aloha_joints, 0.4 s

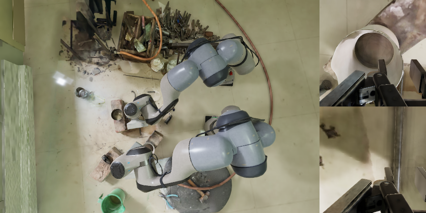R joints 34 41 -2 -97 0 141 109, 586 154 37, 6 2 -100, 97 24 6, 32. L joints 18 11 1 -116 0 117 95, 509 392 193, -16 -4 -99, 95 25 -17, 34. Camera 408 217 1141, 1 -12 -99, -100 -7 0
[0.313, 0.196, 0.020, -2.017, -0.003, 2.044, 1.652, 0.39, 0.597, 0.709, -0.043, -1.697, -0.002, 2.464, 1.898, 0.36]

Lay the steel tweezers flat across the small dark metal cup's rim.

[0.368, 0.171, 0.070, -1.900, -0.022, 1.894, 1.639, 0.38, 0.560, 0.471, -0.005, -1.857, -0.027, 2.332, 1.706, 0.37]
